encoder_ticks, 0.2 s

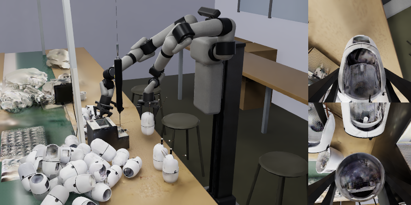R joints -58 13 -62 -53 -86 -44 -24, 575 -65 111, 35 14 -93, -16 98 8, 69. L joints -93 9 -113 -99 32 42 -33, 342 26 126, 10 18 -98, -87 50 0, 67. Camera 930 1692 857, -33 -88 -34, -94 35 0
1390,2201,1343,1442,1069,1545,1775,69,987,2153,762,921,2410,2527,1670,67

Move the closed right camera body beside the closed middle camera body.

1374,2239,1342,1406,1169,1533,1713,59,969,2172,742,912,2383,2488,1665,57
